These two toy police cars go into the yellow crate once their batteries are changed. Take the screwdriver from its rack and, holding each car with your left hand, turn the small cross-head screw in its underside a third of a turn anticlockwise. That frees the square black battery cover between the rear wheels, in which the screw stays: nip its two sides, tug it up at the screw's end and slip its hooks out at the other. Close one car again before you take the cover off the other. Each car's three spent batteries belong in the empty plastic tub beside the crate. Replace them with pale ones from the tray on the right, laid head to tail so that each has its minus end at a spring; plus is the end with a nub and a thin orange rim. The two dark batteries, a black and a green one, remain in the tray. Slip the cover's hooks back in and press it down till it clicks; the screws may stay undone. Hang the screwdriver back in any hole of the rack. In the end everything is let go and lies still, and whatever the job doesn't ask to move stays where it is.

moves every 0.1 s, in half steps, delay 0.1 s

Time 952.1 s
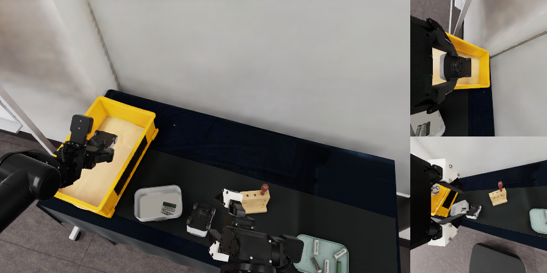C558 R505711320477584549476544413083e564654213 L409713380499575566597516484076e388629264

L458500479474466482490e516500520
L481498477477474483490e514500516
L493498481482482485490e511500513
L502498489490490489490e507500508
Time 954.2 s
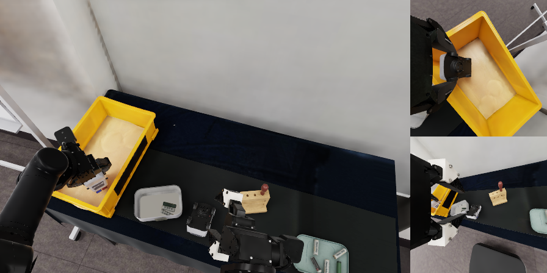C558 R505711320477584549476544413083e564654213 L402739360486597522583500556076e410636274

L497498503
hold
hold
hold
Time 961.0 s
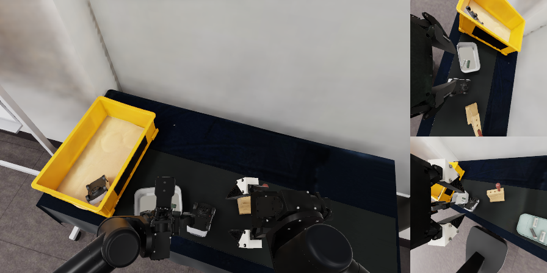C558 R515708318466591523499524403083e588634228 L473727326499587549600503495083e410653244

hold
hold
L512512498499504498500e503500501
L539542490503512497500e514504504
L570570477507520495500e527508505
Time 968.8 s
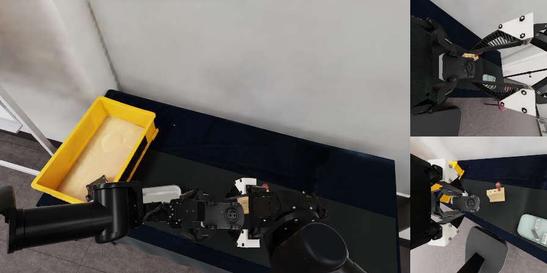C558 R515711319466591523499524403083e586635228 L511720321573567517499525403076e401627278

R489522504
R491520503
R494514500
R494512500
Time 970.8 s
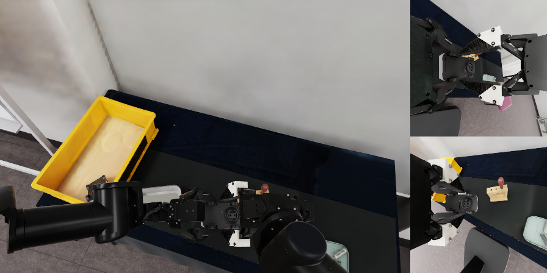C558 R511723321466591523499524403083e580639229 L511720321573567517499525403076e401627278

R495502498499500503460
R496500501500500500460
R498500501500500500460
R497500499500500500460
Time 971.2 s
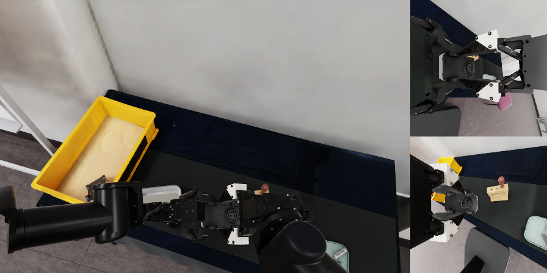C558 R510723321466591523499524403073e579639230 L511720321572567517499525403076e401627278

R497500499500500500460
hold
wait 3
L500500500500500500514
L500500500500500500507
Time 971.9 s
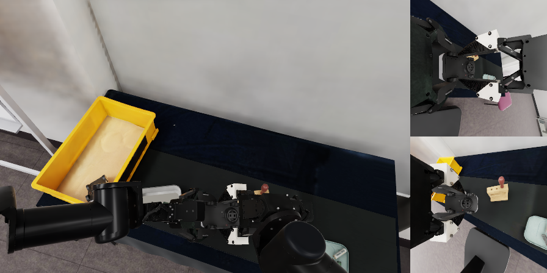C558 R510723321466591523499524403073e579639230 L511720321572567517499525403076e401627278

L500500500500500500506
hold
hold
hold
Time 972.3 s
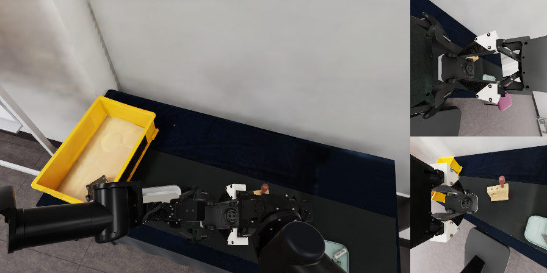C558 R510723321466591522499524403073e579639230 L511719321573567517499526403082e401627278

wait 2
L490494497
L483486495
L477482495
L479480495
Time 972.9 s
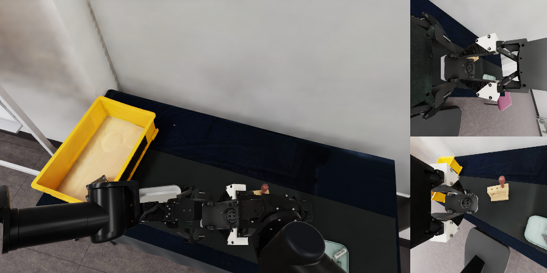C558 R510723321466591522499524403073e579639230 L509718320573567517499525403083e399625278

L479480495
L481480494
L481480494
L479480495
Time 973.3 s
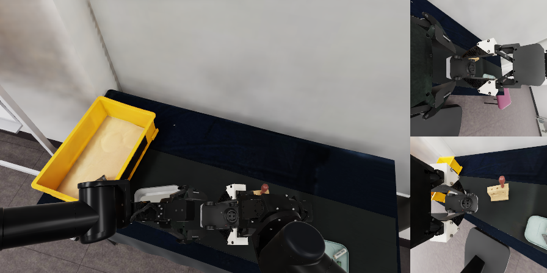C558 R510723321466591522499524403073e579639230 L504714319573567517499525403083e394622277

L478480497
L480480497
L490488497
L497496499
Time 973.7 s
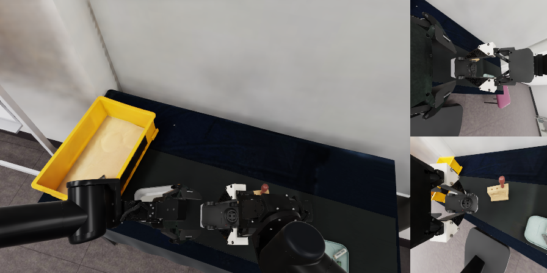C558 R510723321466591522499524403073e579639230 L500710318573567517499525403082e390619276

hold
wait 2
R500500500516460490490
R500500500531418480490
R513504502537402474490
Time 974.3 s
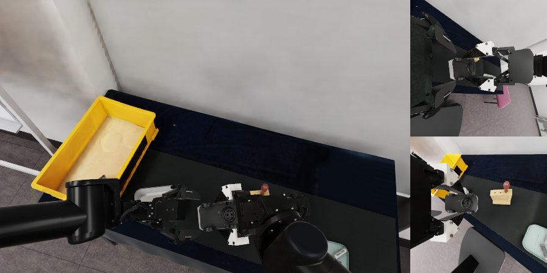C558 R508723321464591523520531407073e581637230 L500710318573567517499525403082e390619276

R523506505539404471490
R519502506539404471490
R515502505537404472490
R513500508537404472490
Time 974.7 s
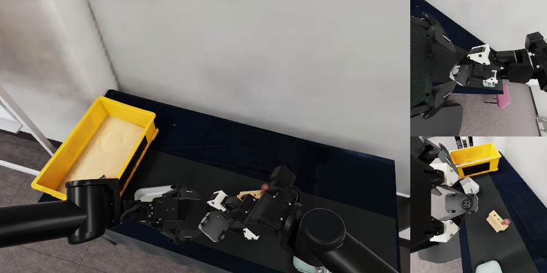C558 R509723320464591523579542455073e588627236 L500710318573567517499525403082e390619276

R512498509537404474490
R508496506537402474490
R508496506537404472490
R501494504537402474490
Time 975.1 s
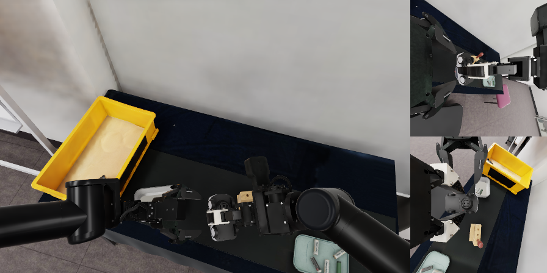C558 R510724321465591523592528528073e586615246 L500710318573567517499525403082e390619276

R496494499536400475490
R497496497536402475490
R497496499537402474490
R498498494537400474490
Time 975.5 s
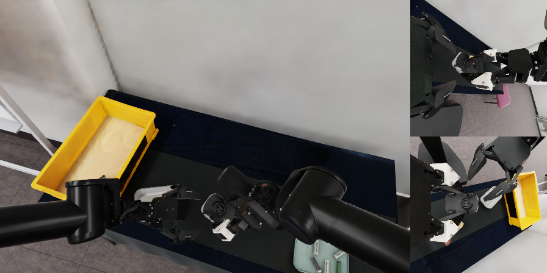C558 R510723322465591523552498586073e585605251 L500710318573567517499525403082e390619276

R499500492536400475490
R502502493520442484490
R507502495504484494490
hold
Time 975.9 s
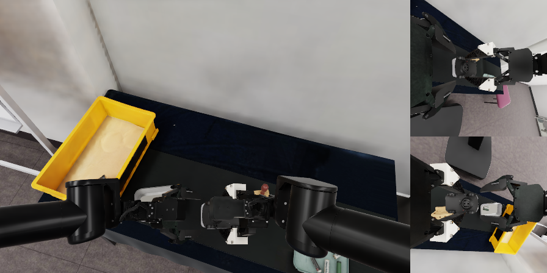C558 R510723321466591522501477597073e585597254 L500710318573567517499525403082e390619276

hold
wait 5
L509506501496498501500
L517512500492498501500
L522512501494498500500
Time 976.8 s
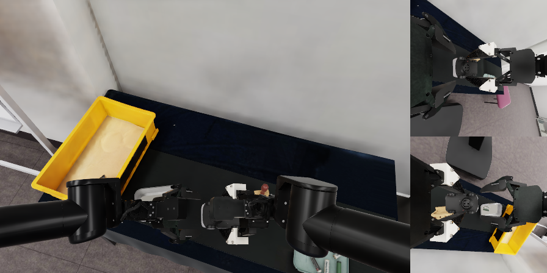C558 R510723321466591522501477597073e585597254 L501711318572568516500523403082e391619276

L516514503
L516514503
L516514503
L513514502
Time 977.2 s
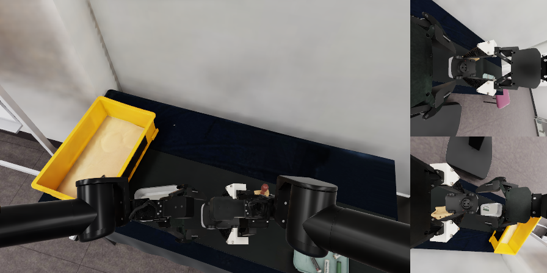C558 R510723321466591522501477597073e585597254 L504713319572568515500522402082e394621277

L511512500
L510512499
L510512499
L510510499
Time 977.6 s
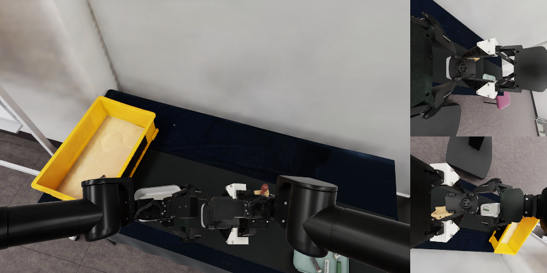C558 R510723321466591522501477597073e585597254 L506715320572568516501522402082e397623278

L510508499
L508508497
L508508497
L508510497
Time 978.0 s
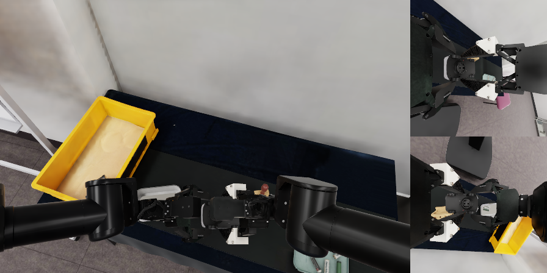C558 R510723321466591522501477597073e585597254 L508716320572568516501522402082e398624278

L508510497
L508508497
L508508497
L508508497
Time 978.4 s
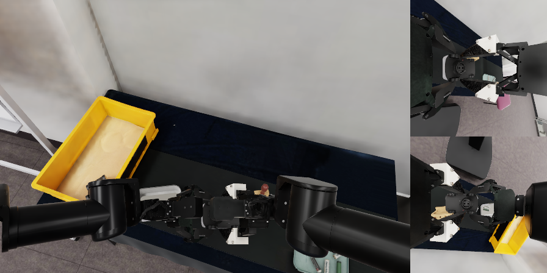C558 R510723321466591522501477597073e585597254 L509718320572568516501522402082e400625278

L508510497
L508510497
L508508497
L505506496500502500460
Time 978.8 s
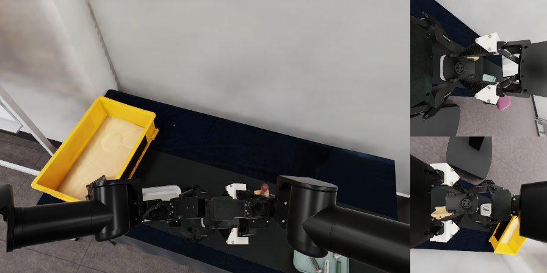C558 R510723321466591522501477597073e585597254 L510719321572568516501522402082e401626279

L502504495500502500460
L502502495498500501460
L501502497500500500460
L502502499500500500460
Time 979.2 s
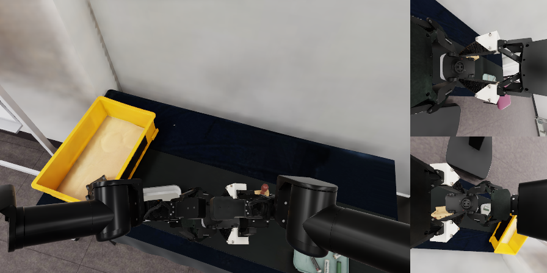C558 R510723321466591522501477597073e585597254 L511719320572568515500522402076e402626279

L502500499500500500460
hold
hold
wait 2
R498500501501500502514
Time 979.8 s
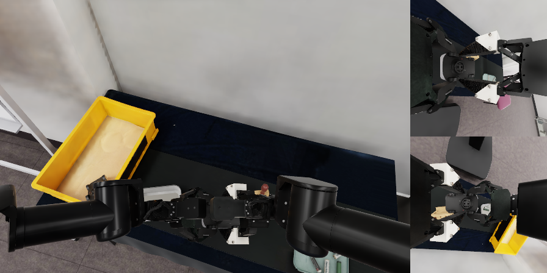C558 R510723321466591522501477597073e585597254 L511720320572568515500522402076e402626279

R498500501501500502511
R498500501500500500510
R504502501499500498506
hold
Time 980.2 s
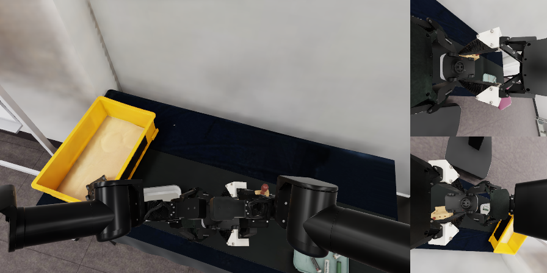C558 R510723321465591522501476597082e585597254 L511720320571568515500522402076e402626279

hold
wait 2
R506490498
R509478495
R512472492
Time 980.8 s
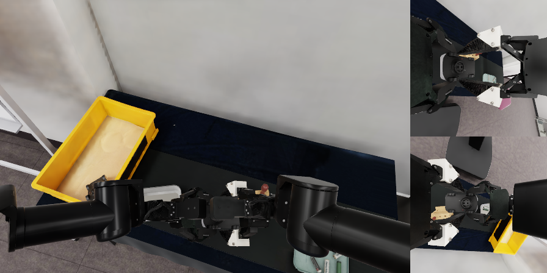C558 R510722321465591522500476597083e586596253 L511720320571568515500522402076e402627279

R513476493
R513476493
R512474492
R514472491
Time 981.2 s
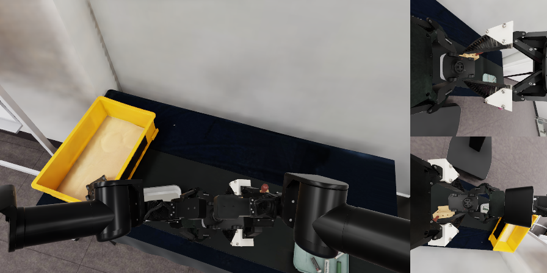C558 R512717320465591522500476597083e588592252 L511720320571568515500522402076e402627279

R512476492
R509488495
R504498494
R502502495
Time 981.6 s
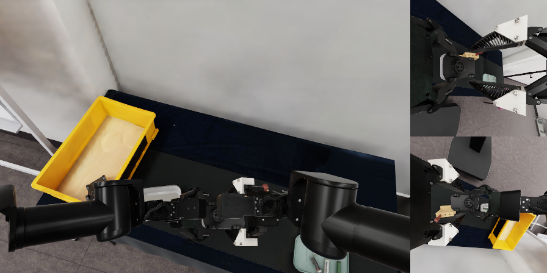C558 R514713319465591523500476597083e590589251 L511720320572568515500522402076e402626279

R503502497
R501502497
R501502497
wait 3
R501500502502500499500e502502499
R497496510504496501500e503504497
R494492519509490501500e506508494
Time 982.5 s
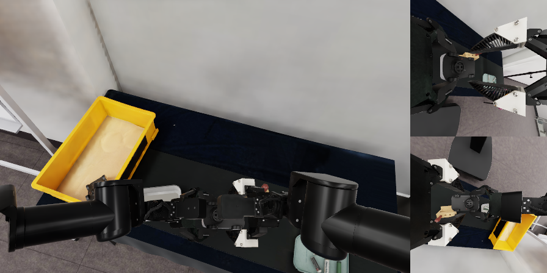C558 R514713319466591523500476597083e591589251 L511720320572568515500522402076e402626279

R493488528513484502500e508512493
R494486532516480498500e509514490
R499484532518478498500e511518490
R501484532520474495500e512520487
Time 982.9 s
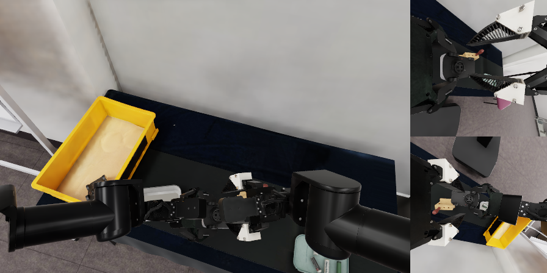C558 R513710325463589527487466593083e592591249 L511720320572568515500522402076e402626279

R511490530521472493500e512522485
R516494526519470489500e512522485
R524500521520470484500e514522485
R532504518519472483500e513522483
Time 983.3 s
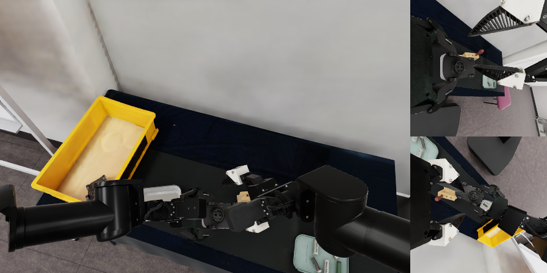C558 R516708331464587533464455582083e594595247 L511720320572568515500522402076e402626279

R540510511517472481500e513522483
R550514510513474478500e513520483
R556518508513476476500e511520483
R553518506512480479500e511518483
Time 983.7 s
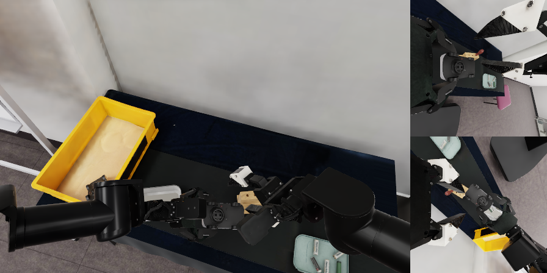C558 R524710333470588536441453566083e597599244 L511720320572568515500522402076e402626279

R552518503508484480500e510516486
R547516502506486481500e507512489
R537510504505490485500e506508492
R522506501504496492500e504506494
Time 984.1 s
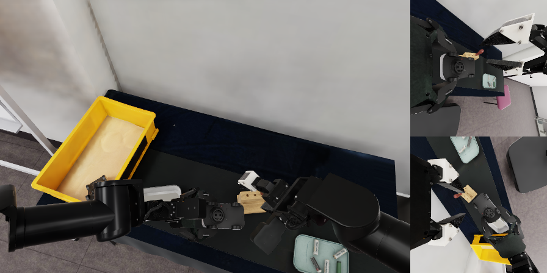C558 R534713334479590539427459555083e598601242 L511720320572568515500522402076e402626279

R511504500e503504497
hold
hold
hold
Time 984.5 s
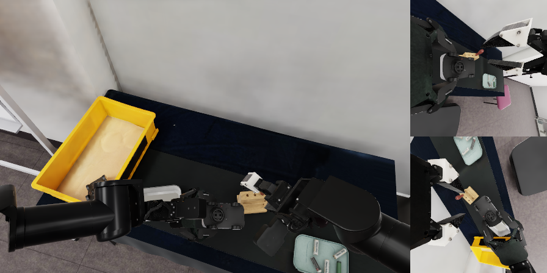C558 R536714334481590539426460554083e598602241 L511720320572568515500522402076e402626279

hold
R497498510502496499500e495502504
R494494530506486492500e484508514
R494494553508474482500e467518527
R496498565510468475500e451526536
R511508566508468469500e442532540
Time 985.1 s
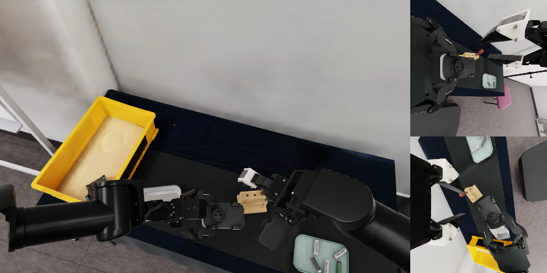C558 R536713341484590541416466541083e594604244 L511720320572568515500522402076e402626279

R528520554504470463500e435534538
R541530536497476463500e434534534
R544534516492482467500e438532528
R542534500491490474500e450524520
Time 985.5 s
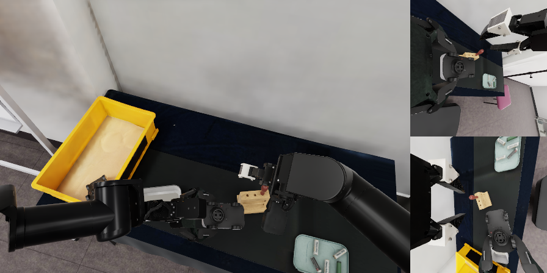C558 R544717351499591541403490521083e583610251 L511720320572568515500522402076e402626279

R525524493493496486500e468516511
R507512495496498495500e485508505
hold
hold
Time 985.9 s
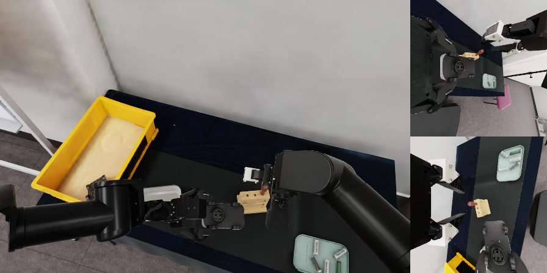C558 R549721350507592538402500518083e577613253 L511720320572568515500522402076e402626279

hold
hold
R498522501e488508502
R499568503e464526506
R501606496e445540507
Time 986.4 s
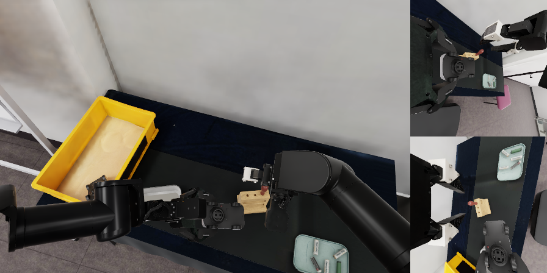C558 R549723352506592539402499518083e575614253 L511720320572568515500522402076e402626279

R501598485e450536503
R501552485e473520501
R501514496
hold
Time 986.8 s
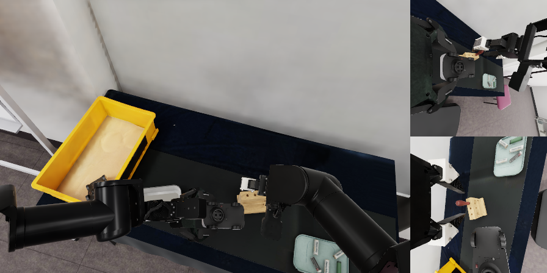C558 R549737350507592537402500518083e568619254 L511720320572568515500522402076e402626279

hold
hold
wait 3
R502500499500500500460
R502500499500500500460
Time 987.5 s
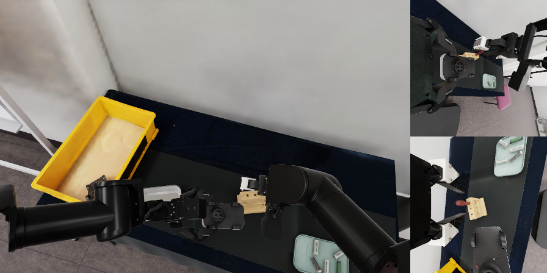C558 R549737350507592538402500518081e568619254 L511720320572568515500522402076e402626279

R502500499500500500460
R500500500500500500460
R500500500500500500460
R500500500500500500461
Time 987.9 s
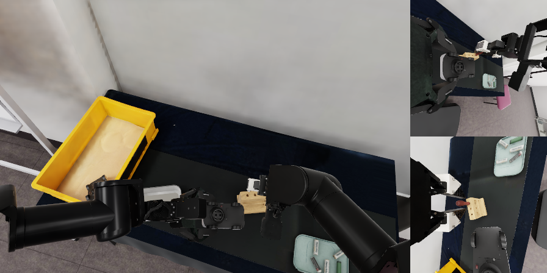C558 R549737350507592538402500518034e568619254 L511720320572568515500522402076e402626279

R500500500500500500473
R500500500500500500480
R500500500500500500480
R500500500500500500480
R501488502
R501476504
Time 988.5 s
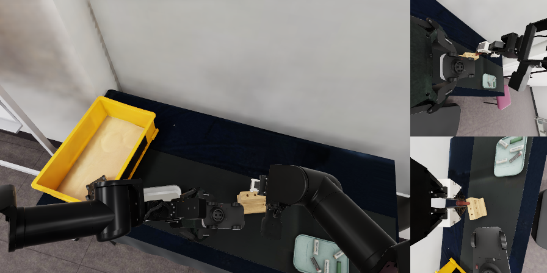C558 R549737350507592538402500518022e568619254 L511720320572568515500522402076e402626279

R502474506
R501472508
R499470504
R499472504
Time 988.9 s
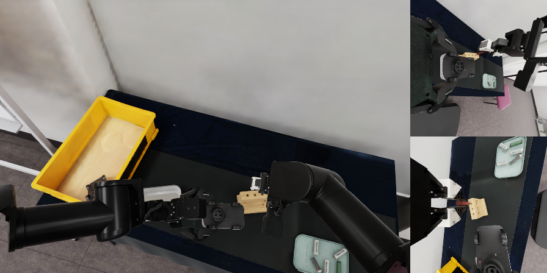C558 R549733350507593537402500518022e571618254 L511720320572568515500522402076e402626279

R499472504
R501470502
R499472503
R499472504
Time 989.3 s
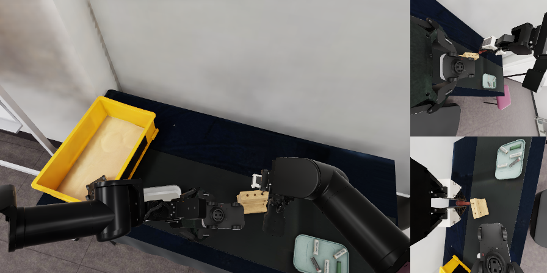C558 R549728350507593537402500518022e573616254 L511720320572568515500522402076e402626279

R501470502
R501472504
R502470506
R499468504
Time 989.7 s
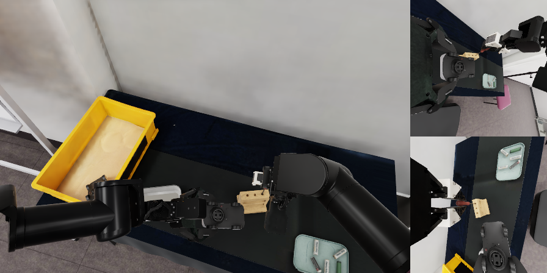C558 R549724350507593537402500518022e576614253 L511720320572568515500522402076e402626279

R499474504
R499472504
R501470502
R499472504
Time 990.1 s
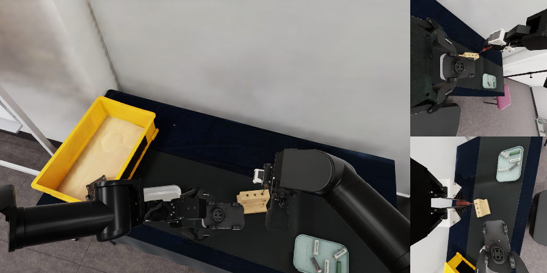C558 R549719350507593537402500518022e577613253 L511720320572568515500522402076e402626279

R499470504
R501468502
R499472504
R502484506
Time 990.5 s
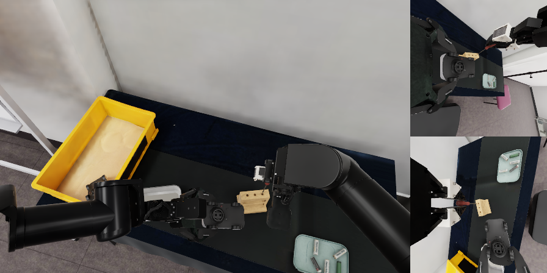C558 R549714350507593537402500518022e579611253 L511720320572568515500522402076e402626279

R501494502
R501496502
R501496502
R501496502
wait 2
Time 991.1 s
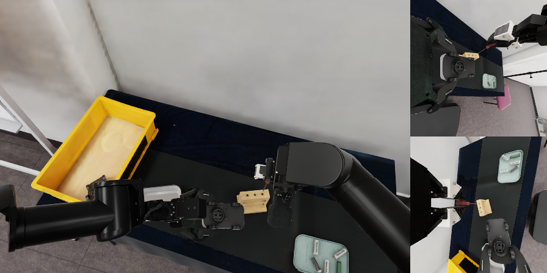C558 R549713351507592538402500518022e579611253 L511720320572568515500522402076e402626279

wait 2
R496498499501502502490e503502497
R482496498503506509490e513508489
R464492496506512521490e529516475
R455488486507520531490e542524462
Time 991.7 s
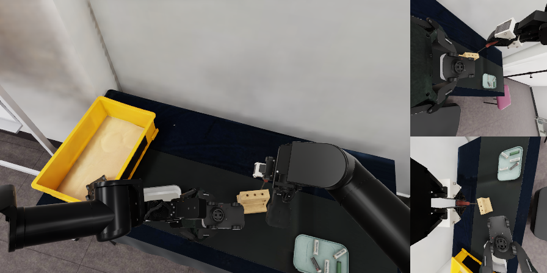C558 R547712351503592539402495521022e582611251 L511720320572568515500522402076e402626279

R455480480509528537490e553528447
R461470469508532540490e560528436
R470462458504534541490e561526427
R484456448501538540490e559522422
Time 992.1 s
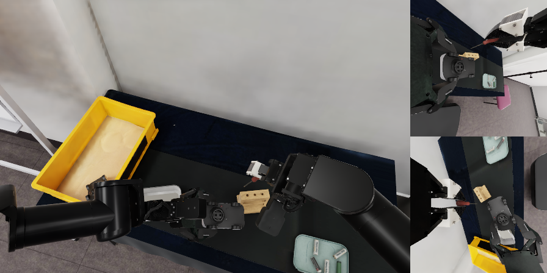C558 R538705348488588545414468539022e591616241 L511720320572568515500522402076e402626279

R493454439499540539490e557518416
R502460427496538536490e553512415
R508464421492534531490e547504417
R510472422490530525490e540498426
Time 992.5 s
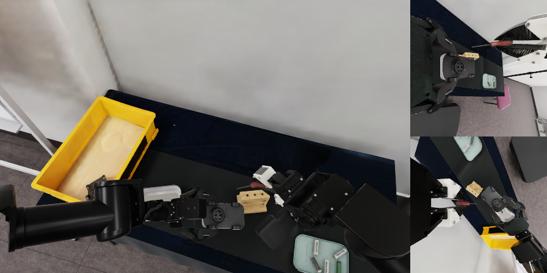C558 R537696337478584549439449561022e602618226 L511720320572568515500522402076e402626279

R509478431490524519490e531496438
R506486440492518513490e521496452
R503492461494510508490e515496469
R500500481e505498485
